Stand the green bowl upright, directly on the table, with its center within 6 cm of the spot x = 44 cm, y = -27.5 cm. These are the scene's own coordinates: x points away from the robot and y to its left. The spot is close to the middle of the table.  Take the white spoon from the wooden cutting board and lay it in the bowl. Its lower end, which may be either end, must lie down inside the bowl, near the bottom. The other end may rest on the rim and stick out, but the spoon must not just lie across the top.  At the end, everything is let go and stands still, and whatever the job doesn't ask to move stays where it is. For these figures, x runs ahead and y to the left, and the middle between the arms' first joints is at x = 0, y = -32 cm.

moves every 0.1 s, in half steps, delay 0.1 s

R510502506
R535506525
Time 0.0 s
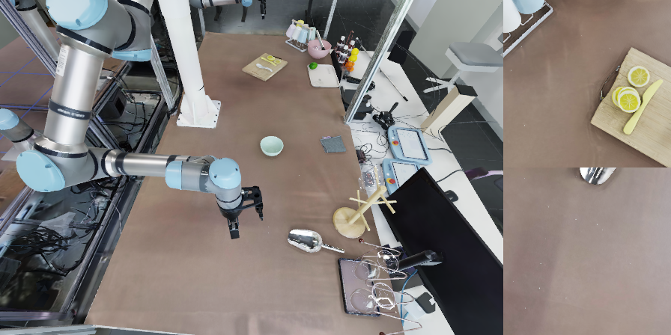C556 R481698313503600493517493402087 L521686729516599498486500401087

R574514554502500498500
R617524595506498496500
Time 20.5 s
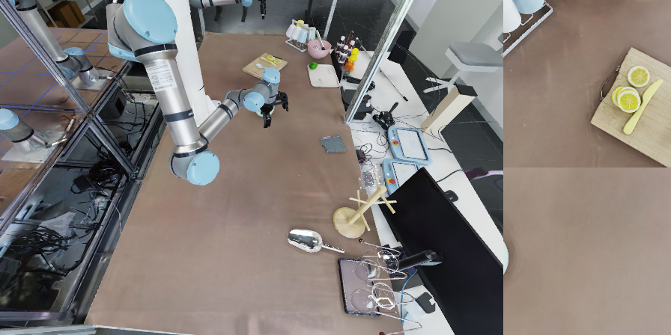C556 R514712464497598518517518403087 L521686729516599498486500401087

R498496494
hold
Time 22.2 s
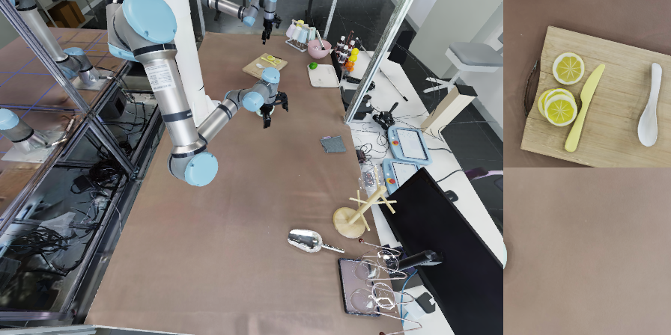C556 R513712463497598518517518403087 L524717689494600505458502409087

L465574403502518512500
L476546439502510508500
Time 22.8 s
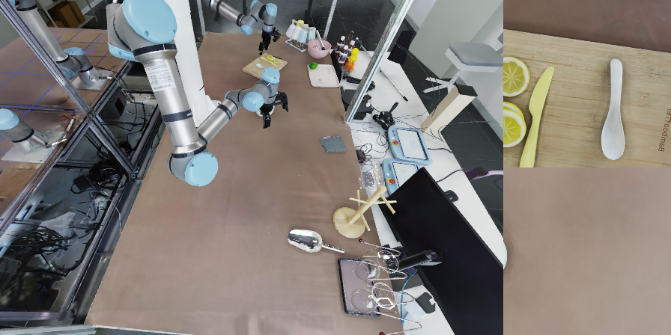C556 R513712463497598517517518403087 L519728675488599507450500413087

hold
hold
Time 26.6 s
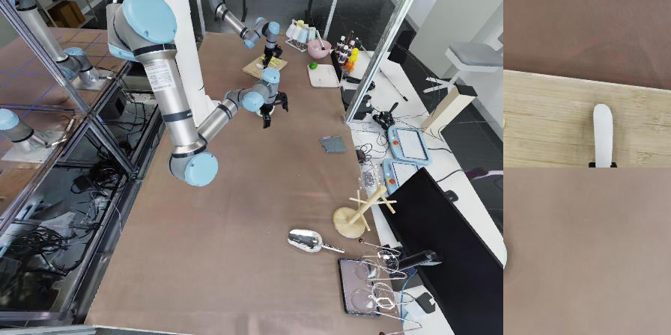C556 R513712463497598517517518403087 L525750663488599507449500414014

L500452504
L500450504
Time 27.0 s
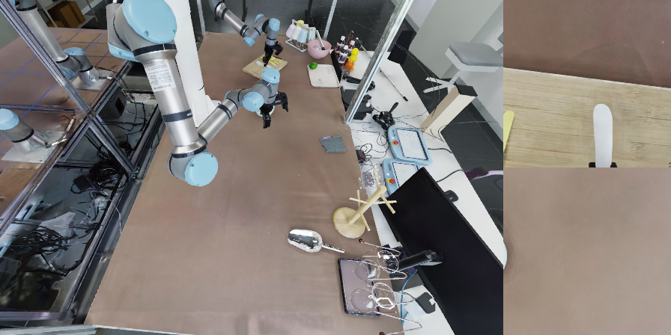C556 R513712463497598517517518403087 L525744663488599507449500414014

L500458502
L500470502
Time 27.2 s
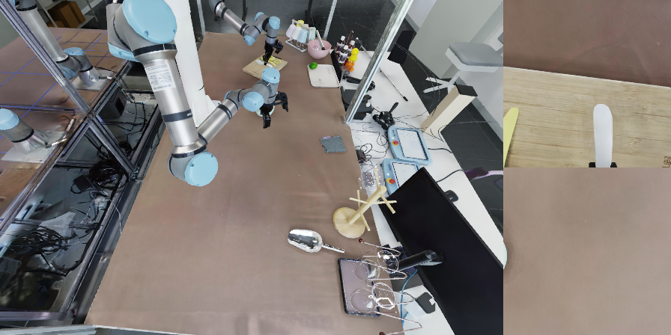C556 R513712463497598517517518403087 L525742663488599507449500414014

L500482502
L500490502
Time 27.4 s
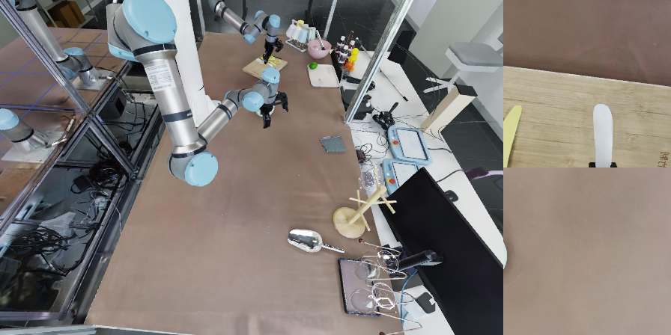C556 R513712463497598517517518403087 L525739663488599507449500414014

L500494504
L500496504
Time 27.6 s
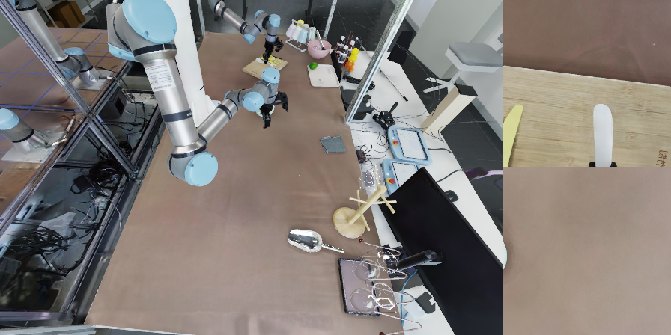C556 R513712463497598517517518403087 L525739663488599507449500414014

hold
hold
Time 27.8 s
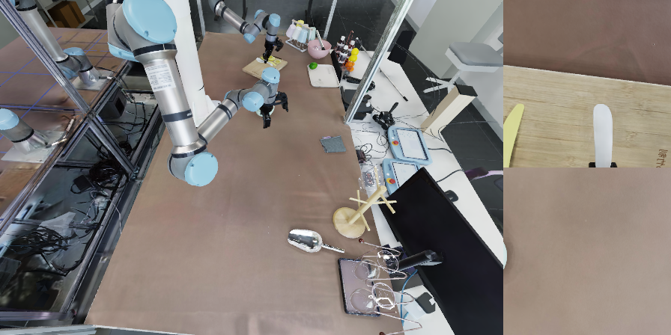C556 R513712463497598517517518403087 L525739663488599507449500414014

hold
hold
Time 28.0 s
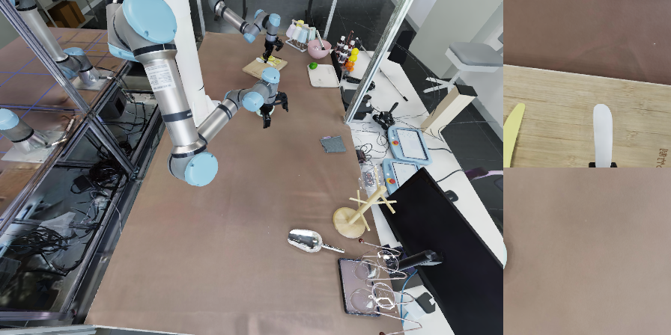C556 R513712463497598517517518403087 L525739663488599507449500414014

hold
L506504484
L522510441502500496490
L544518373502502494490
L564526290502502492490
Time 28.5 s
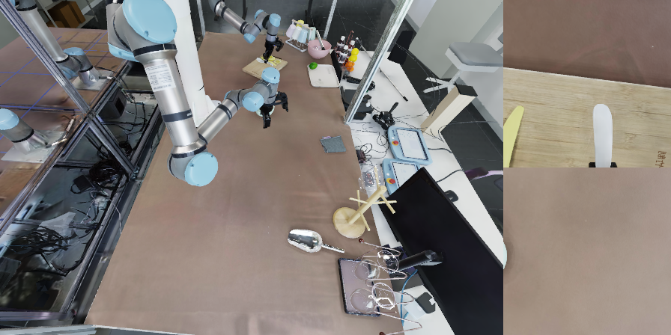C556 R513712463497598517517518403087 L526739661488599507449500414014

L574526204502504490490
L557520246500502492490
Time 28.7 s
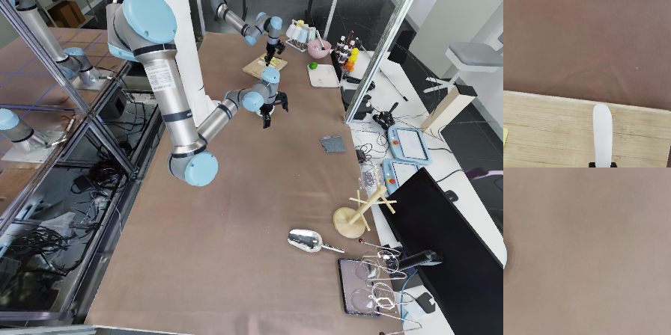C556 R513712463497598517517518403087 L529740651490599507449501414014

L547510189498502490490
L528504265498502492490
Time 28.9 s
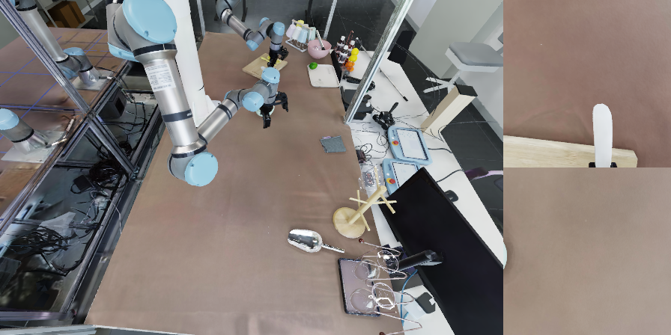C556 R513712463497598517517518403087 L534742633492599507448502414014

L516494201496500490490
L506492270498500492490
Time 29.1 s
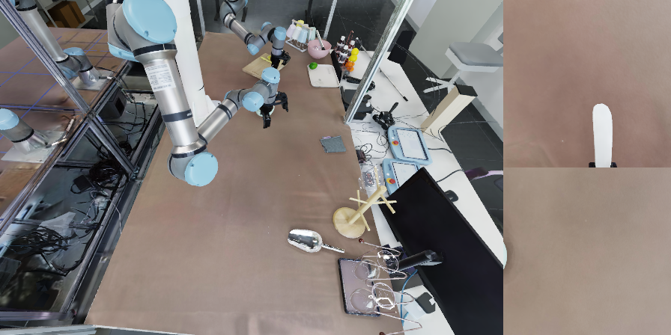C556 R513712463497598517517518403087 L536742617494600507448503415014

L492476204494500490490
L488478270496500492490
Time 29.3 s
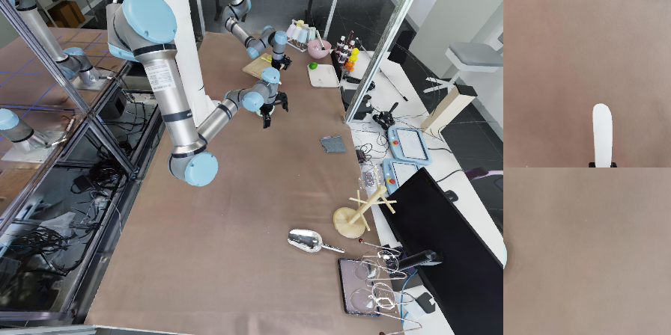C556 R513712463497598517517518403087 L537741601496600506448503415014

L470462213492500492490
L472468281494500494490
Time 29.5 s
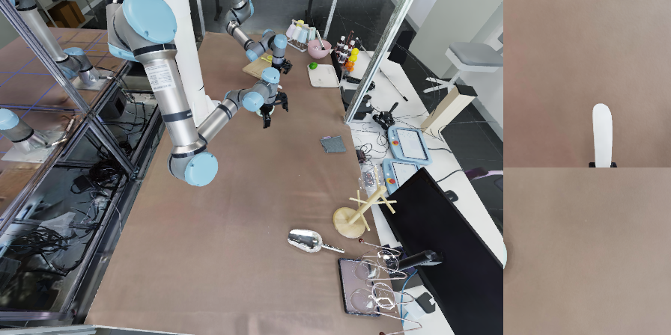C556 R513712463497598517517518403087 L537740586498600505448503415014

L453450237492498492490
L461460303494498494490
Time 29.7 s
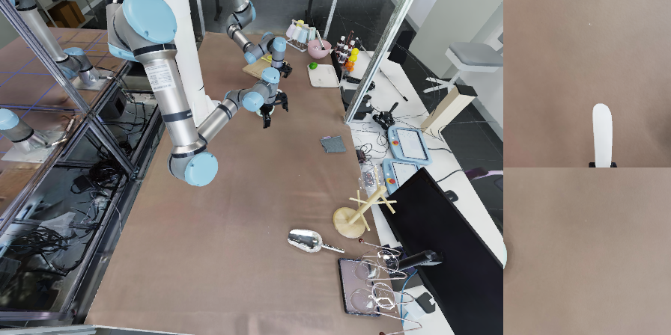C556 R513712463497598517517518403087 L534737568500600503448502414014

L448446279492498494490
L442440286492498494490
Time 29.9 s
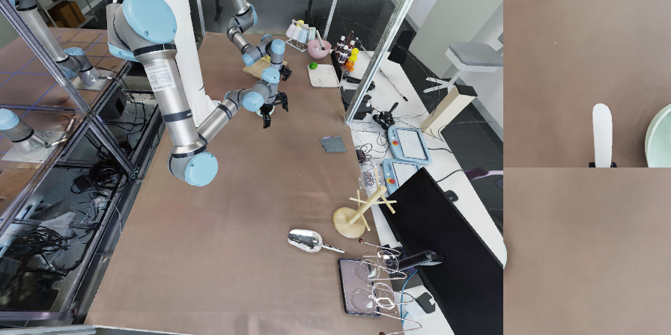C556 R513712463497598517517518403087 L533735557501600502449502414014

L447446313492498496490
L458458365494498496490
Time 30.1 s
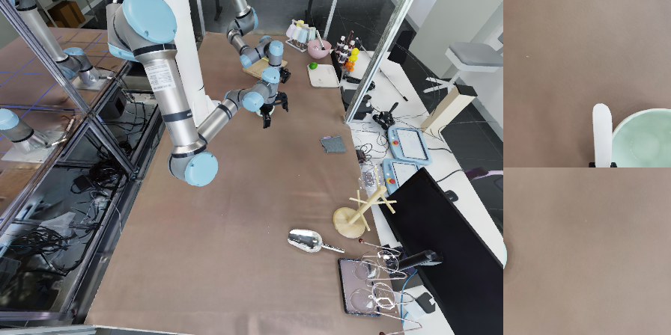C556 R513712463497598517517518403087 L530732545502600500449501414014

L472474415
L483486454
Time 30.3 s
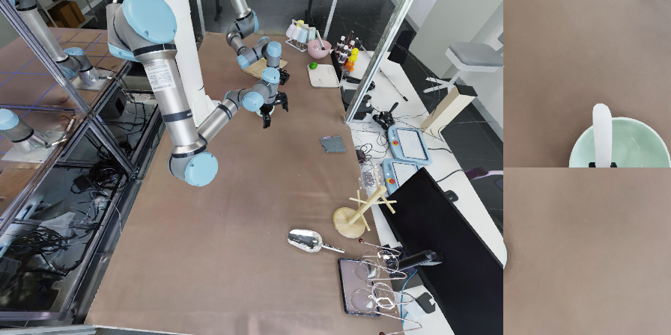C556 R513712463497598517517518403087 L527729536503600499449500414014

L489494476
L494498488
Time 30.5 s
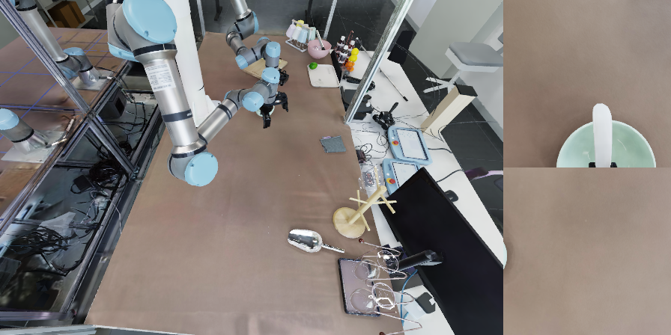C556 R513712463497598517517518403087 L526727532503600498450500414014

L496500492
L496500496
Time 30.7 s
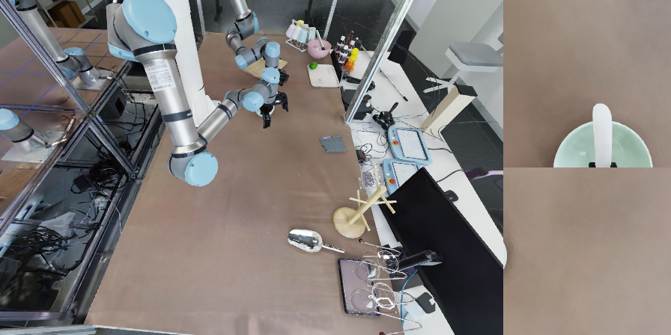C556 R513712463497598517517518403087 L526727532503600498450500414014

hold
hold
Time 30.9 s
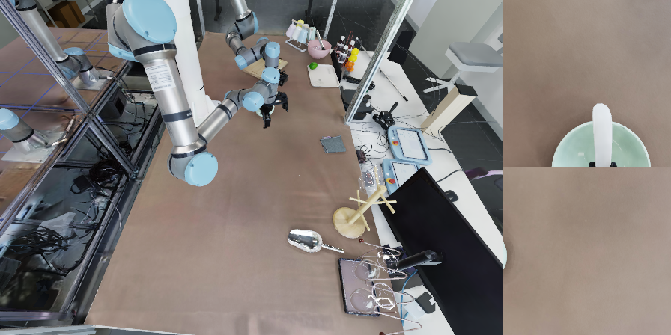C556 R513712463497598517517518403087 L525727531503600498450500414014

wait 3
L502512500498500496490
L502524498494500490490
L502536496492500484490
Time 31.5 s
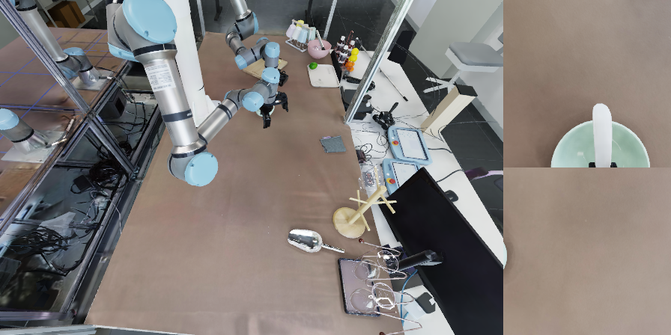C556 R513712463497598517517518403087 L525728531504600498450500414014

L502544496489500480490
L502534496492500484490
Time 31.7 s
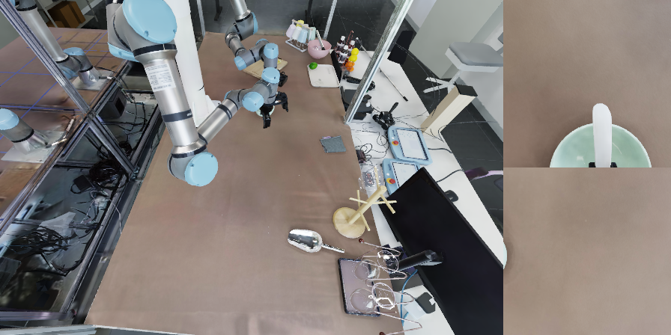C556 R513712463497598517517518403087 L525730531507600496450500414014

L502536494490500484490
L502538494490500482490
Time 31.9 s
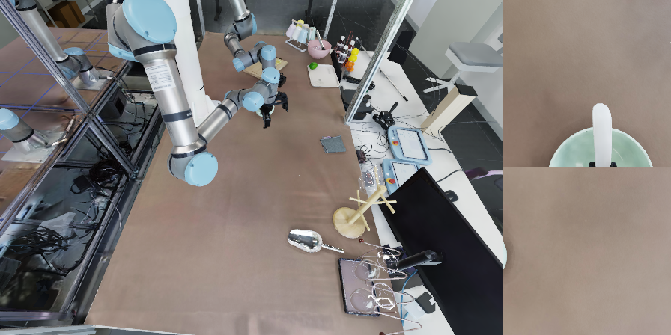C556 R513712463497598517517518403087 L525732530511599494450500414014

L502542494487500480490
L502546494487500478490
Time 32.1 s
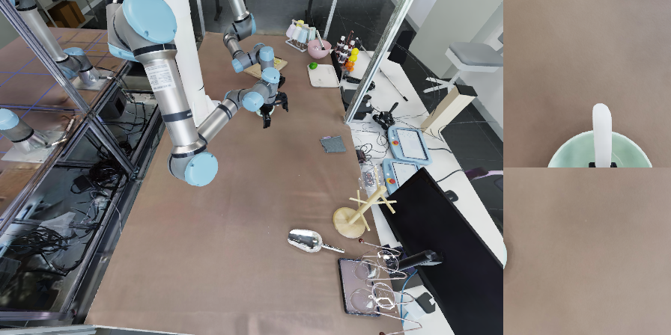C556 R513712463497598517517518403087 L526734530514599492450500414014

L502538498490500484490
L502538498492500484490
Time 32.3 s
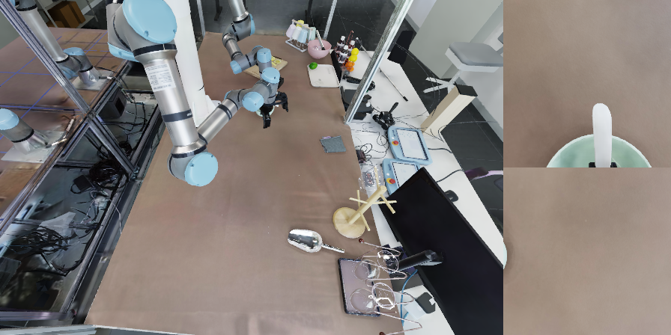C556 R513712463497598517517518403087 L526737529519597489450500414014

L502540498490500482490
L502544496489500480490
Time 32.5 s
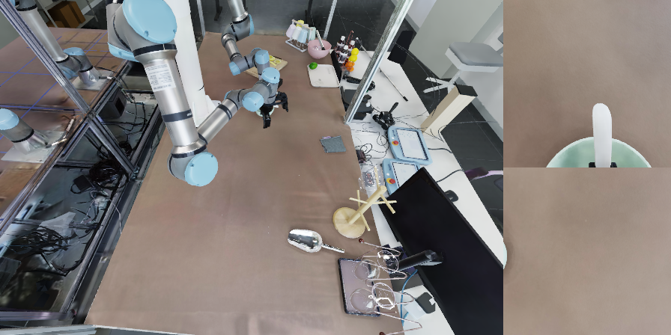C556 R513712463497598517517518403087 L526739529521597487449500414014

L504546496489500480490
L502538496492500484490
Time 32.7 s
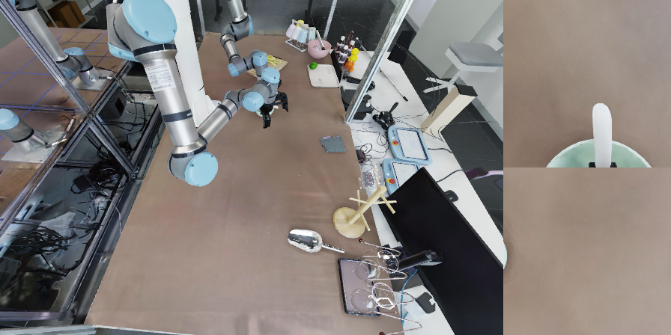C556 R513712463497598517517518403087 L526741529525596485449500414014

L502532498494500488490
L500526500496500494490
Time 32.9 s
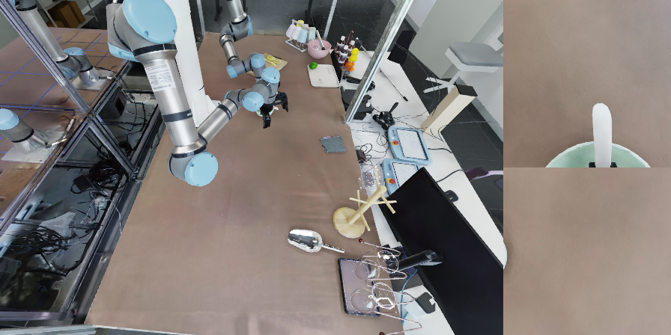C556 R513712463497598517517518403087 L526743528529594483449500414014

L500520502498500496514
L500516502498500498511
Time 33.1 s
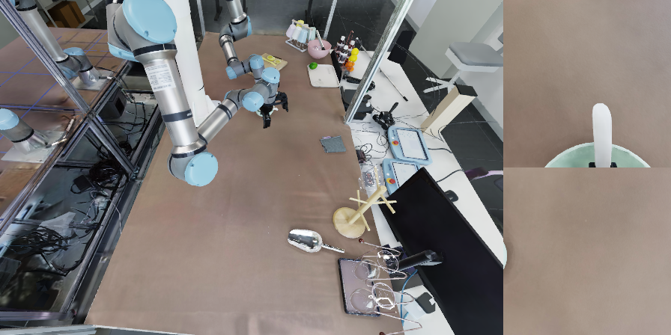C556 R513712463497598517517518403087 L526745528530594482449500414014

L500512504500500500511
L500508504500500500511
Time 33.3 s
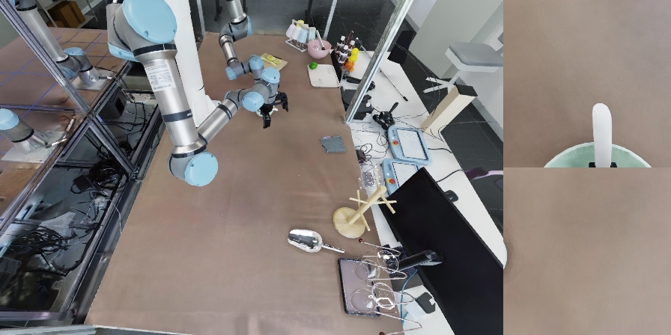C556 R513712463497598517517518403087 L526746528531593482449500414015

L502506504500500500508
L500504502
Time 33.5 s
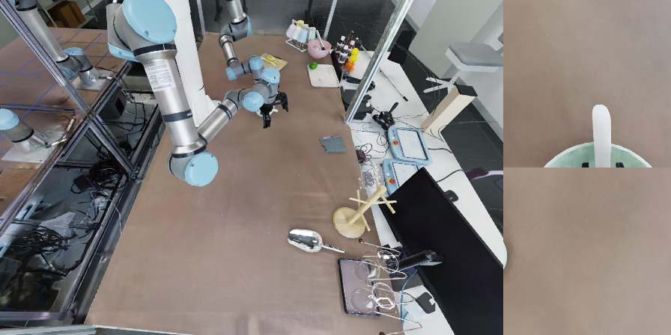C556 R513712463497598517517518403087 L526746528531593482449500414026

L500504502
hold
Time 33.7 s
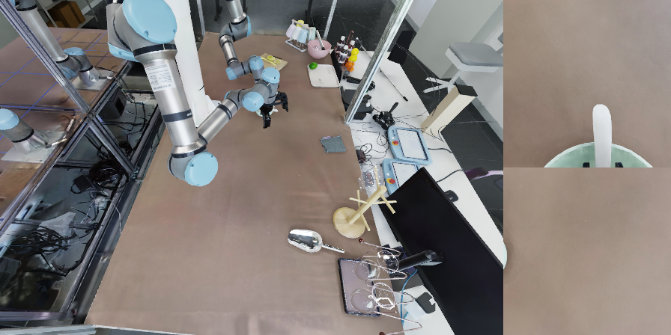C556 R513712463497598517517518403087 L526746528531593482449500414025

L498490502
L498478504
L496464504
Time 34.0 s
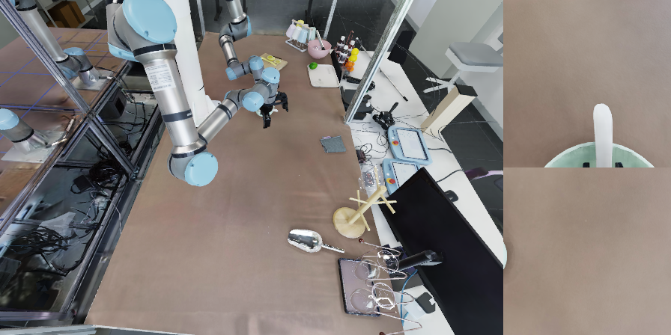C556 R513712463497598517517518403087 L526746529531593482449500414025

L496462502
L496458502500500500540
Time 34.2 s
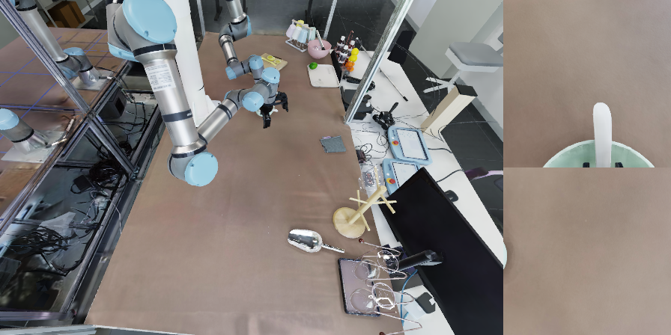C556 R513712463497598517517518403087 L525745529531593482449500414025

L498454504500500500540
L498452504500500500540
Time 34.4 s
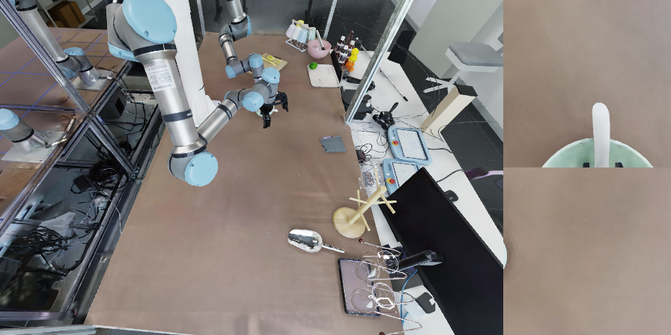C556 R513712463497598517517518403087 L525743529531593482449500414025

L498456504500500500540
L500466502500500498540
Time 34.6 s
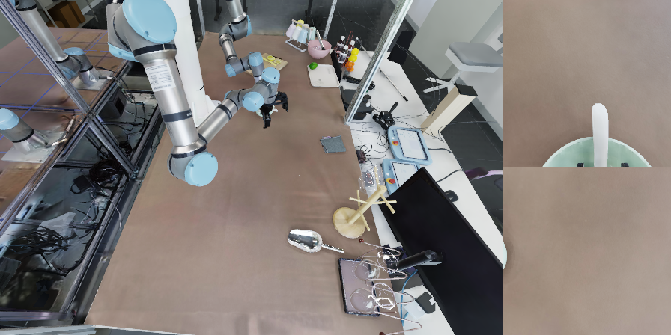C556 R513712463497598517517518403087 L525740529530594482449500414043

L502478502500500498537
L502486500500500498523
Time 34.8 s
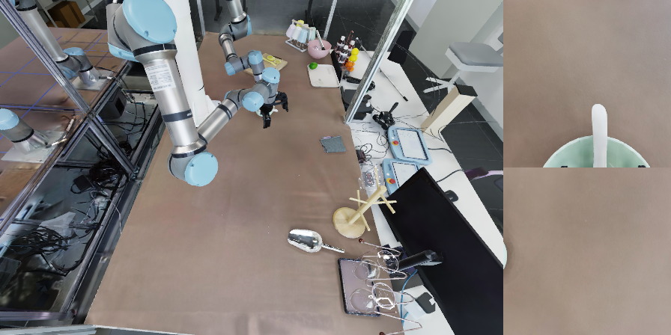C556 R513712463497598517517518403087 L524738529530594482449500414065

L504490500500500500522
L502494500500500500515
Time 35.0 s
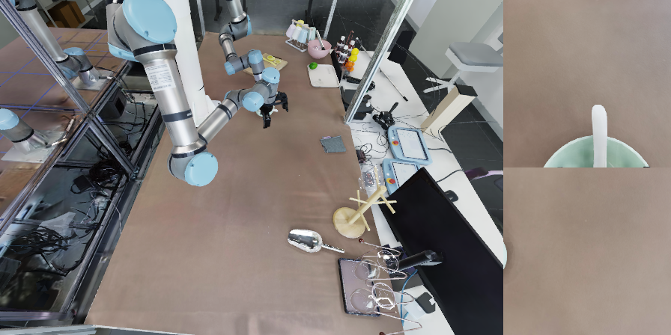C556 R513712463497598517517518403087 L524738529531593482449500414078

L502494500
L504494500
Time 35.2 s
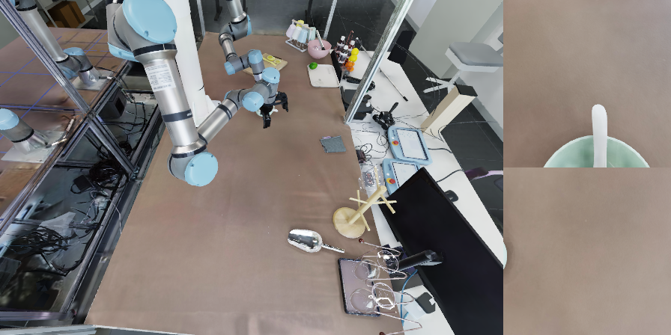C556 R513712463497598517517518403087 L524737529531593482449500414087

L502494500
L502496500
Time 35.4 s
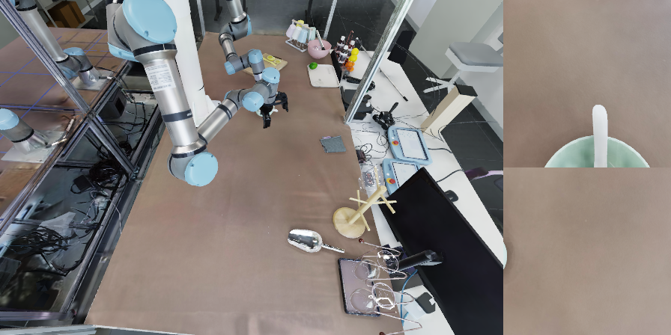C556 R513712463497598517517518403087 L525737529531593482449500414087

hold
hold
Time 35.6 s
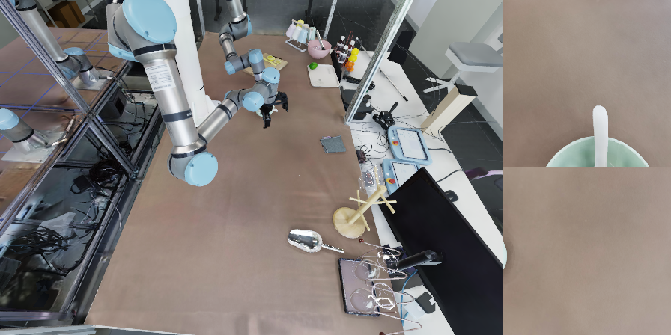C556 R513712463497598517517518403087 L525737529531593482449500414087

L500494502502500502500
L500480512506500506500
L501454526512502514500
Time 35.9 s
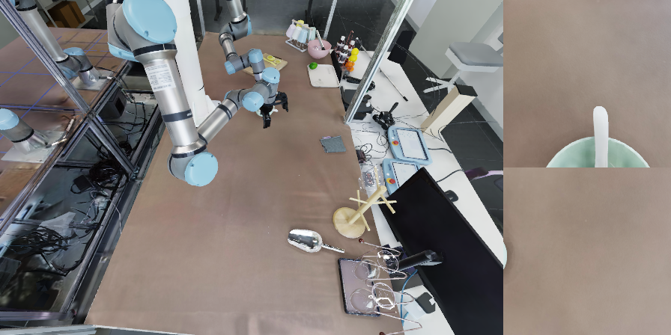C556 R513712463497598517517518403087 L525736530530594482449500414087

L497426542519502521500
L492398560523502531500
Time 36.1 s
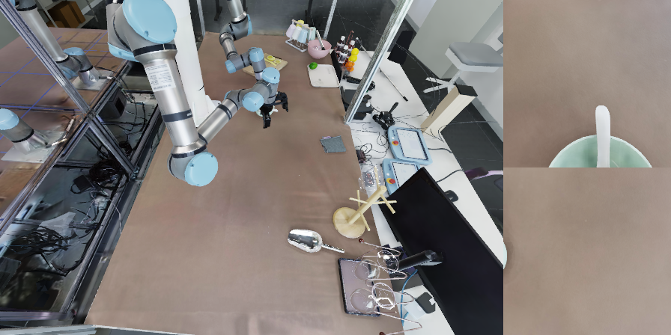C556 R513712463497598517517518403087 L525733531527595485449501414087

L482376573525500537500
L472362581523500541500
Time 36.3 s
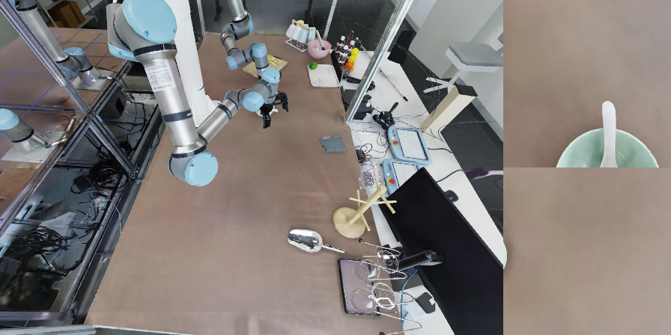C556 R513712463497598517517518403087 L525729534523597488449502414087

L466360579521498541500
L462370571517496538500
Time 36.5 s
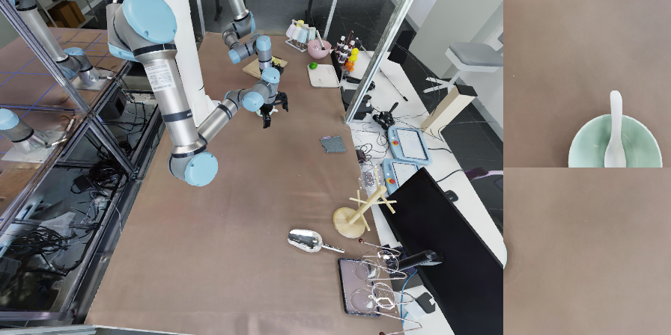C556 R513712463497598517517518403087 L523721539515599494448502414087

L468398555511496528500
L477430537506498518500
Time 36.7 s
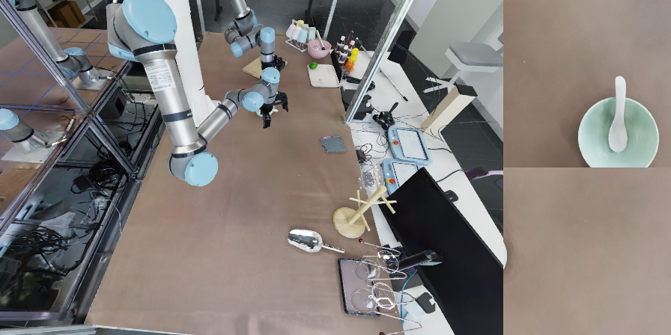C556 R513712463497598517517518403087 L521713543506600498449501414087

L485460522504498510500
L492480512502500506500
